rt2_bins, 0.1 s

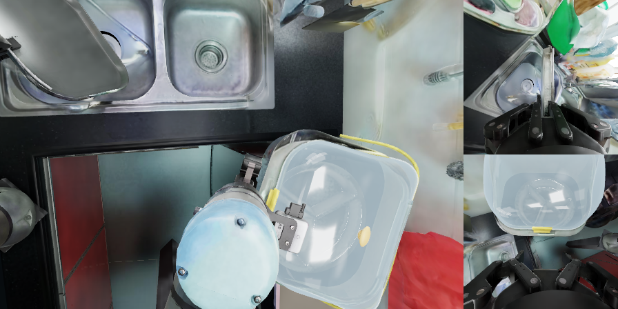R 462 9 361, 13 -24 -96, -88 -48 0, 88. L 347 497 197, 57 10 -81, 82 -10 56, 16. Camera 458 180 865, 8 -20 -98, 71 -67 20

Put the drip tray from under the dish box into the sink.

0 128 128 128 128 128 128 0 129 125 125 129 136 135 255
